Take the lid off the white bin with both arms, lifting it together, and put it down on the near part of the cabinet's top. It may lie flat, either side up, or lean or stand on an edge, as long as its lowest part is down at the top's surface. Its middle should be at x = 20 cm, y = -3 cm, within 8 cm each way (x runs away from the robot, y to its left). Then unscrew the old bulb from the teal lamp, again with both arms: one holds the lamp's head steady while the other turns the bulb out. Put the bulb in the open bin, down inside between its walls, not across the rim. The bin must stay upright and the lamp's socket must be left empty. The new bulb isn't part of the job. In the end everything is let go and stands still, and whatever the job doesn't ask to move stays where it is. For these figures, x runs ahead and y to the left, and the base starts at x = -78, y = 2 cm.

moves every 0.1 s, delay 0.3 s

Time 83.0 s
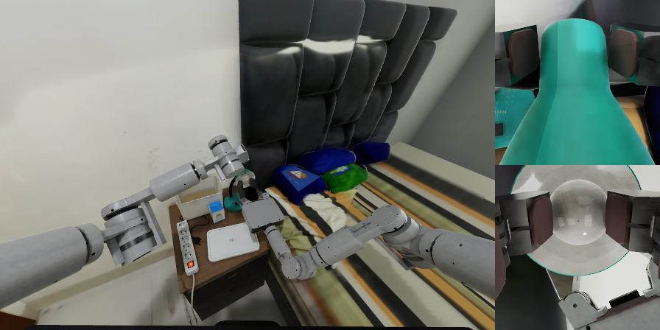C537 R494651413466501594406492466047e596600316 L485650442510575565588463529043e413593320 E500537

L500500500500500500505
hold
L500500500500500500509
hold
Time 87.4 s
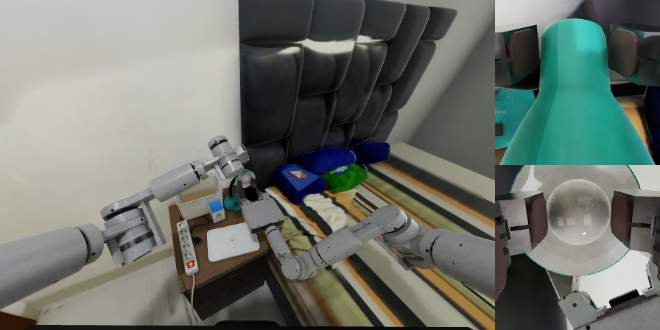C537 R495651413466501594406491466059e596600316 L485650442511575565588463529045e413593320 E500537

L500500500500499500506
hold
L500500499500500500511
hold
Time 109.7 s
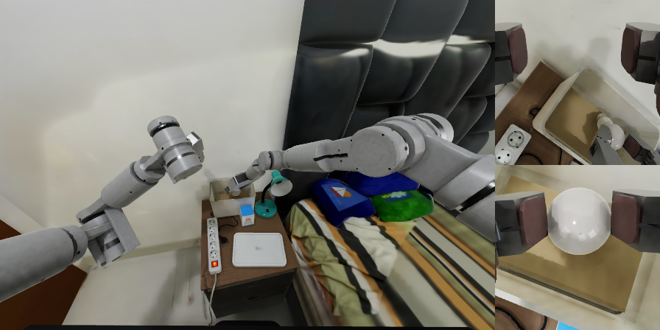C537 R483671422472581551588500548047e557536312 L434621408482575563567463564088e398597321 E500537

R500503501
R500503501e506504505
R500503501e506504505
R499502501
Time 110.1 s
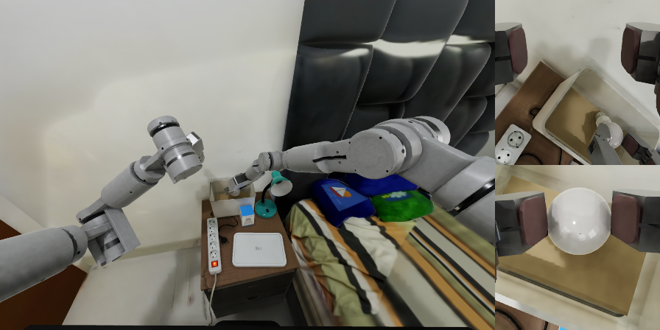C537 R483672423472581551588500548047e557537312 L434621408482575563567463564088e398597321 E500537

hold
R500501501500500500514
R500502501500500500514
R500503501
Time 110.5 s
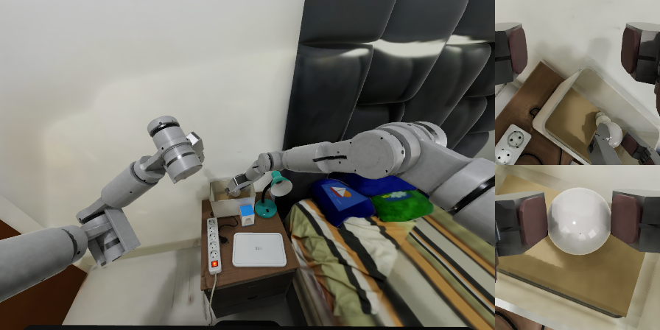C537 R483673423472581551588500548047e558539313 L434621408482575563567463564088e398597321 E500537

R501503501
R500503500
R500502500
R500502500500500500519e506503504
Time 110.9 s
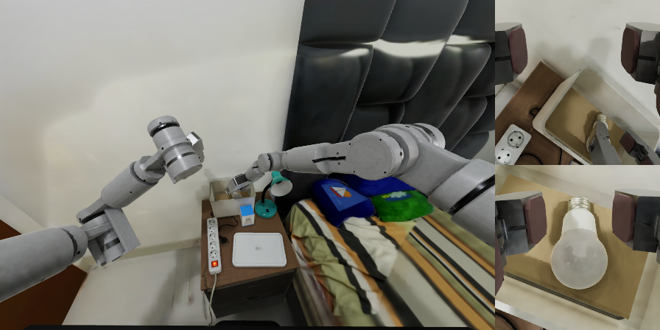C537 R482674423472581551588500548058e559539314 L434621408482575563567463564088e398597321 E500537

R500501501500500500516e507503505
R500501501500500500505
hold
hold
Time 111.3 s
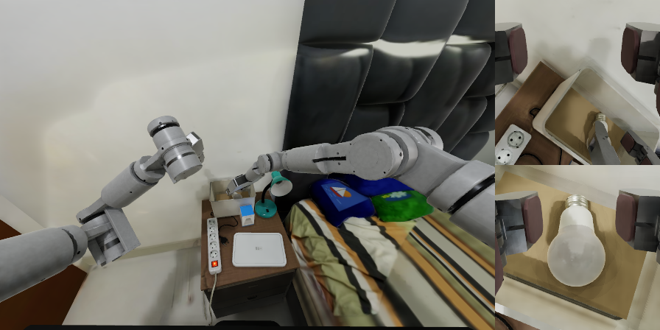C537 R483675423472581551588499548073e559540314 L434621408482575563567463564088e398597321 E500537

hold
hold
hold
hold
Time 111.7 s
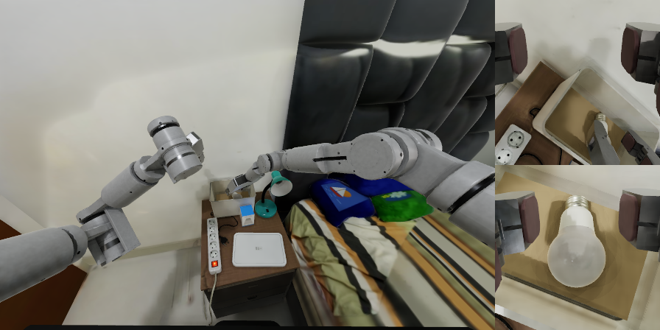C537 R483675424472581551588499548072e560541315 L434621408482575563567463564088e398597321 E500537

hold
hold
hold
hold
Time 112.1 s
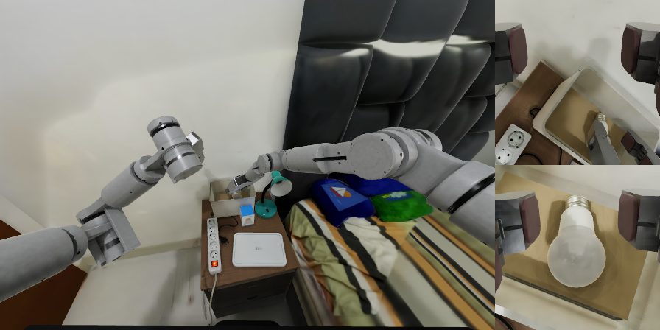C537 R483675424472581551588499548070e560541315 L434621408482575563567463564088e398597321 E500537

R500497498
R501493497
R502490496
R502487496
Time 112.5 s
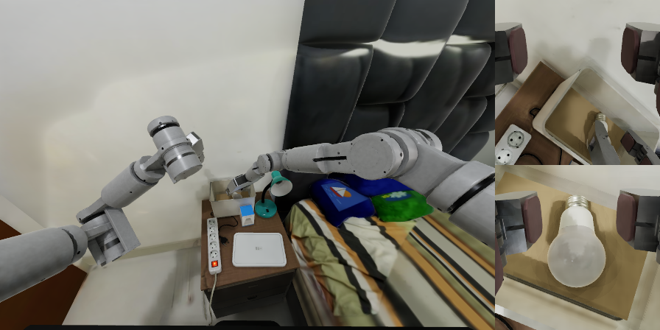C537 R483675423472581551588500548071e560540315 L434621408482575563567463564088e398597321 E500537

R503486496e508485500
R503487496500500500505e509486501
R502486497
R502486496
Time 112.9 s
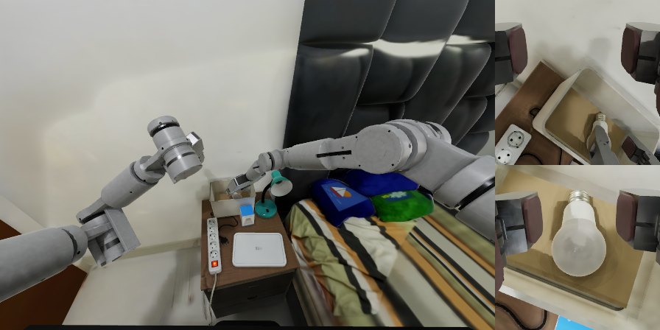C537 R484671421473582551588499548074e561535314 L434621408482575563567463564088e398597321 E500537

R503486496
R503486496
R503486496
R503486496
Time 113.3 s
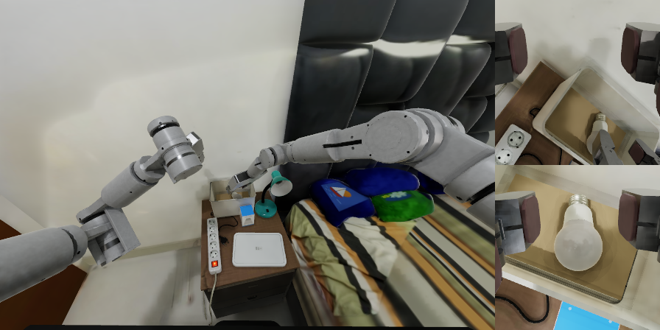C537 R485666419473582550588500548074e563529313 L434621408482575563567463564088e398597321 E500537

R502490497
R501489498
R502487497
R503486497e509489499
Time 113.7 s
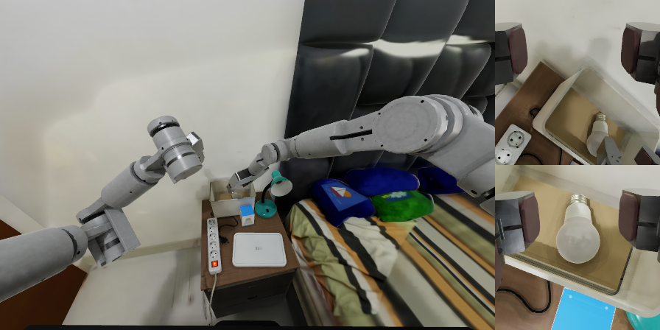C537 R486661417473582551588500548072e565524312 L434621408482575563567463564088e398597321 E500537

R503486496e510489499
R501486496
R501489498
R502490498
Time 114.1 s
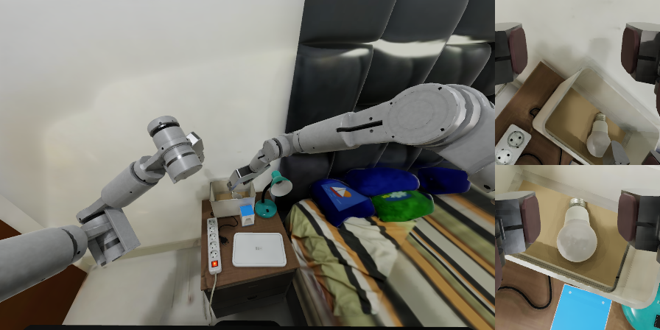C537 R487655416473582551588500548070e566520311 L434621408482575563567463564088e398597321 E500537

R502488496
R501491498
R500497500
hold
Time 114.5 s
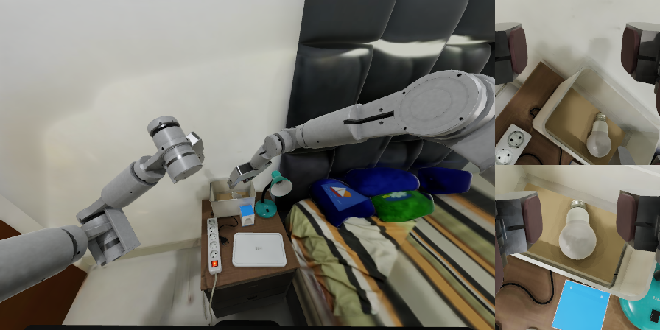C537 R488651414472582551588500548073e568516310 L434621408482575563567463564088e398597321 E500537

hold
hold
hold
hold
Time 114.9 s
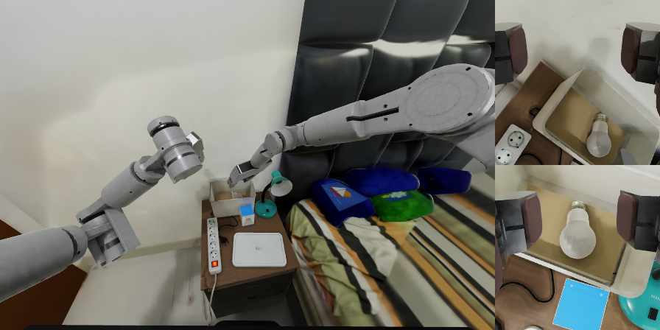C537 R488650414472582551588500548074e568515309 L434621408482575563567463564088e398597321 E500537

hold
hold
hold
hold
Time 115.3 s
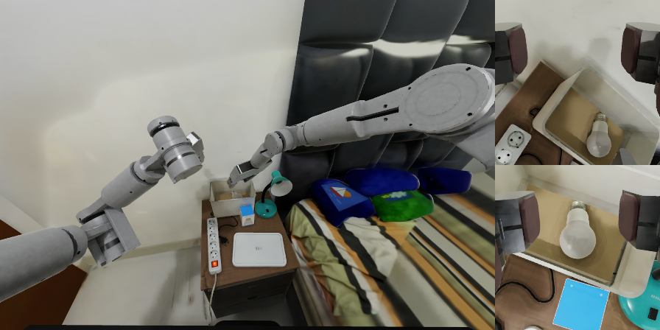C537 R488650414472582551588500548074e568515309 L434621408482575563567463564088e398597321 E500537

hold
hold
hold
hold
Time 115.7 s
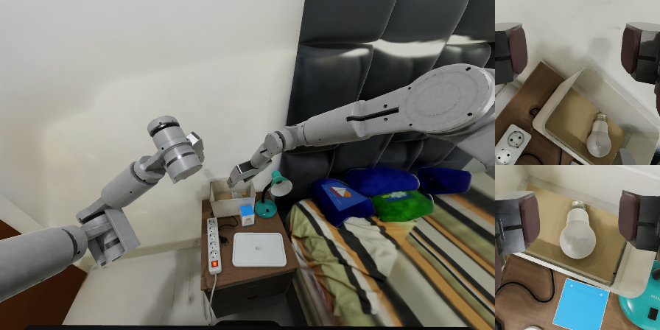C537 R488650414472582551588500548071e568515309 L434621408482575563567463564088e398597321 E500537

hold
hold
hold
hold
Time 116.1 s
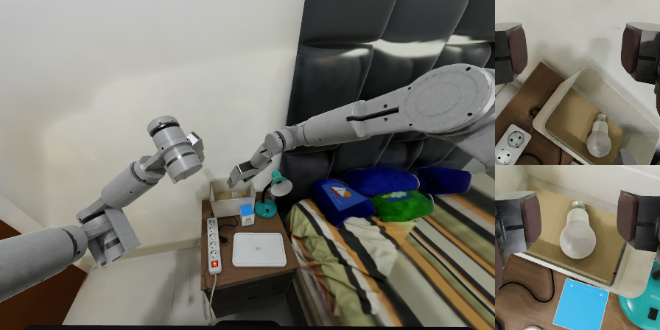C537 R488650414472582551588500548070e568515309 L434621408482575563567463564088e398597321 E500537

hold
hold
hold
hold
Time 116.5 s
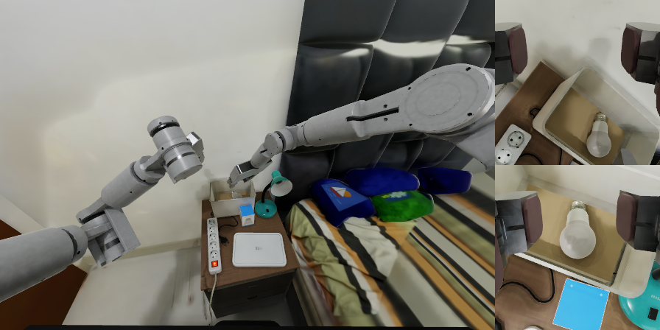C537 R488650414472582551588500548074e568515309 L434621408482575563567463564088e398597321 E500537

hold
hold
hold
hold
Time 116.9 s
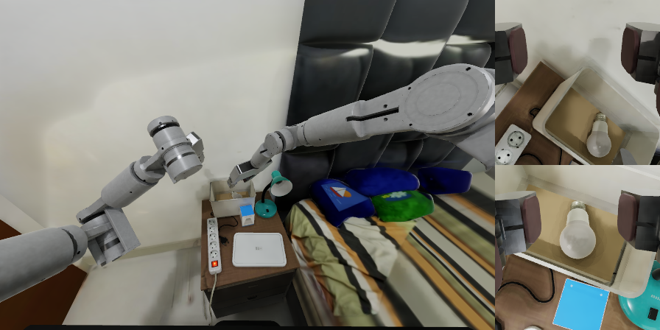C537 R488650414472582551588500548074e568515309 L434621408482575563567463564088e398597321 E500537

hold
hold
hold
hold
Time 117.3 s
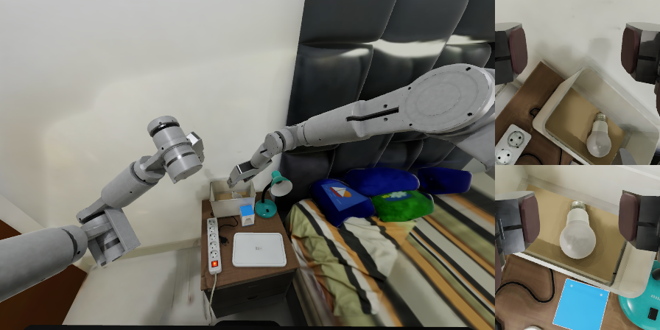C537 R488650414472582551588500548073e568515309 L434621408482575563567463564088e398597321 E500537

hold
hold
hold
hold
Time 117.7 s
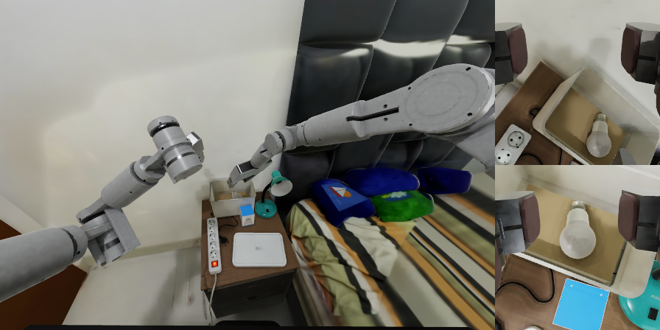C537 R488650414472582551588500548070e568515309 L434621408482575563567463564088e398597321 E500537

hold
hold
hold
hold
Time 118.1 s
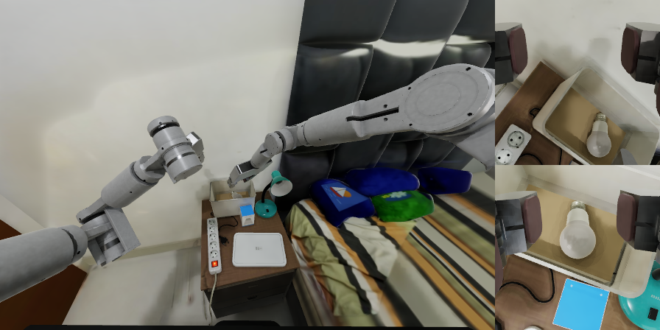C537 R488650414472582551588500548071e568515309 L434621408482575563567463564088e398597321 E500537

hold
hold
hold
hold
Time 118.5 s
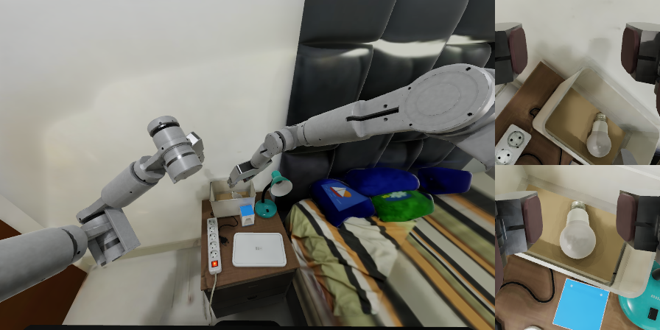C537 R488650414472582551588500548074e568515309 L434621408482575563567463564088e398597321 E500537

hold
hold
hold
hold
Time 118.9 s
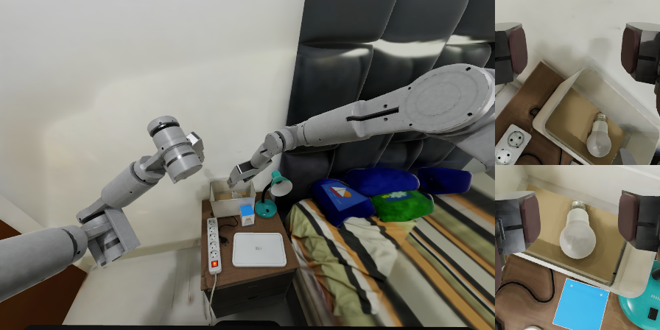C537 R488650414472582551588500548074e568515309 L434621408482575563567463564088e398597321 E500537

hold
hold
hold
hold
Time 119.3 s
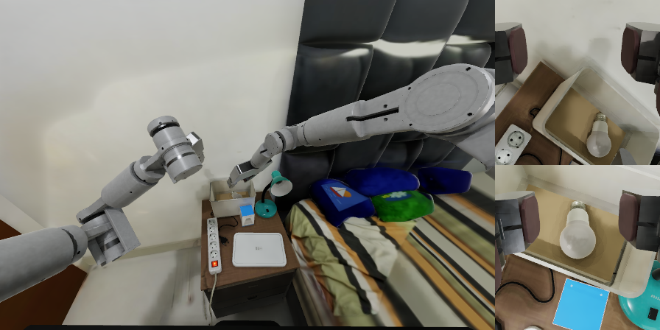C537 R488650414472582551588500548072e568515309 L434621408482575563567463564088e398597321 E500537

hold
hold
hold
hold
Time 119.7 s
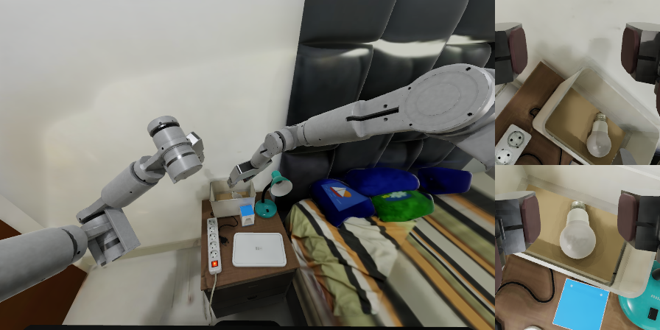C537 R488650414472582551588500548070e568515309 L434621408482575563567463564088e398597321 E500537

hold
hold
hold
hold
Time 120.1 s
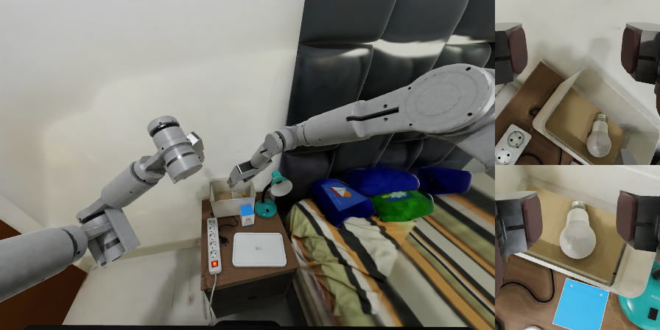C537 R488650414472582551588500548073e568515309 L434621408482575563567463564088e398597321 E500537

hold
hold
hold
hold
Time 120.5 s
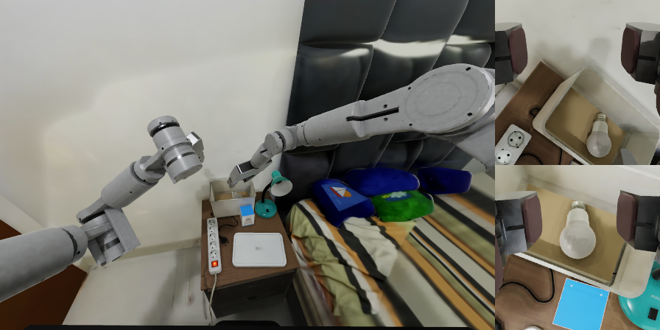C537 R488650414472582551588500548074e568515309 L434621408482575563567463564088e398597321 E500537

hold
hold
hold
hold
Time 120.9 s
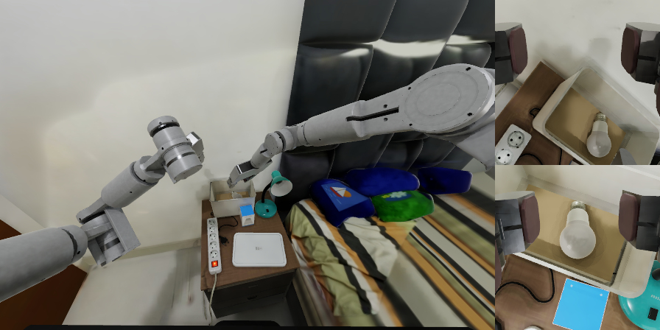C537 R488650414472582551588500548074e568515309 L434621408482575563567463564088e398597321 E500537

hold
hold
hold
hold
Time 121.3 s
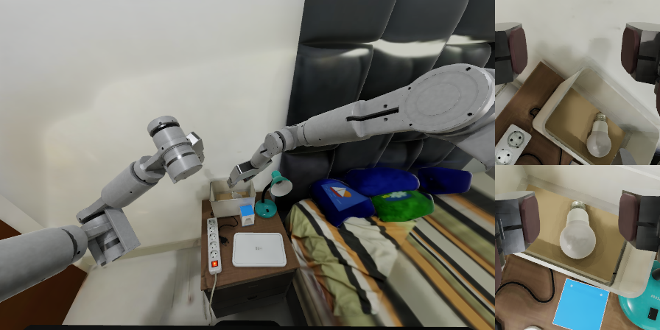C537 R488650414472582551588500548071e568515309 L434621408482575563567463564088e398597321 E500537

hold
hold
hold
hold
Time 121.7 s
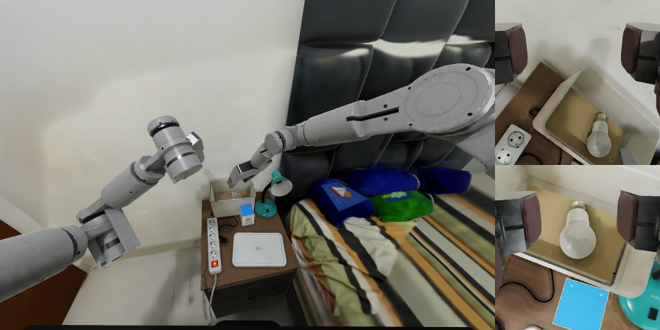C537 R488650414472582551588500548070e568515309 L434621408482575563567463564088e398597321 E500537

hold
hold
hold
hold
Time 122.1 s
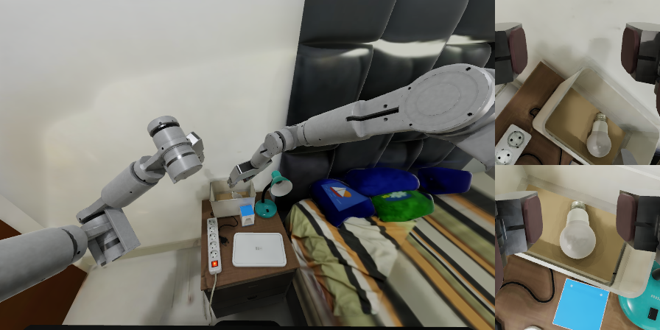C537 R488650414472582551588500548074e568515309 L434621408482575563567463564088e398597321 E500537

hold
hold
hold
hold
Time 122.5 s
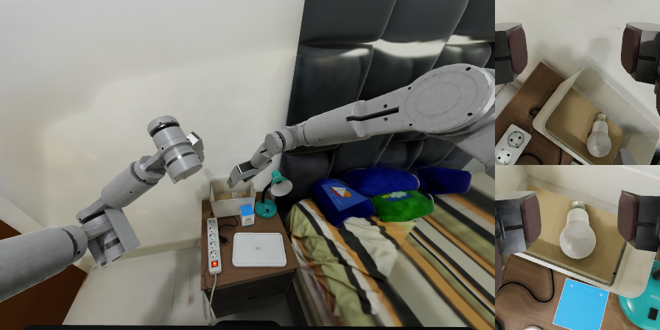C537 R488650414472582551588500548074e568515309 L434621408482575563567463564088e398597321 E500537

hold
hold
hold
hold
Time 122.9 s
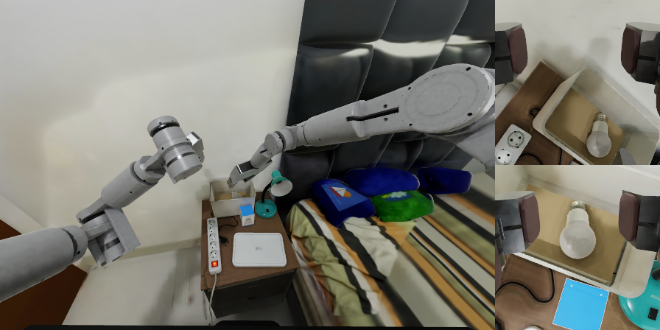C537 R488650414472582551588500548073e568515309 L434621408482575563567463564088e398597321 E500537

hold
hold
hold
hold
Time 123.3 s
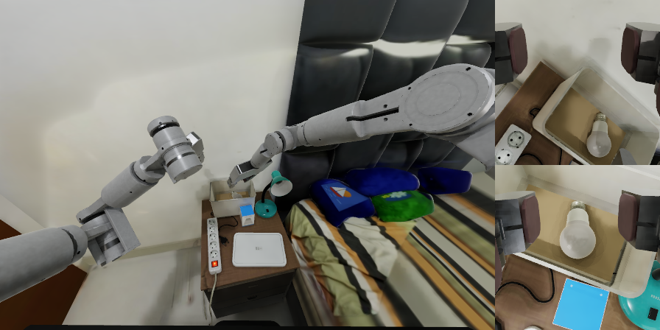C537 R488650414472582551588500548071e568515309 L434621408482575563567463564088e398597321 E500537

hold
hold
hold
hold
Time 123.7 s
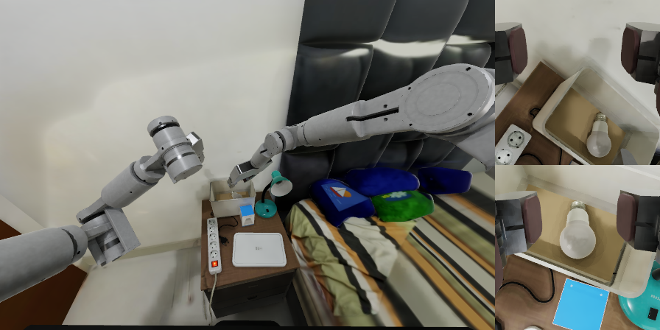C537 R488650414472582551588500548071e568515309 L434621408482575563567463564088e398597321 E500537

hold
hold
R501500500500500500529
R500500500500500500529
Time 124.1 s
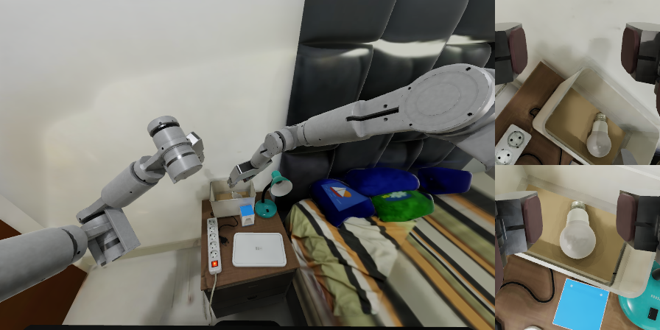C537 R488650414472582551588500548074e568515309 L434621408482575563567463564088e398597321 E500537

R500500500500500500510
hold
hold
hold
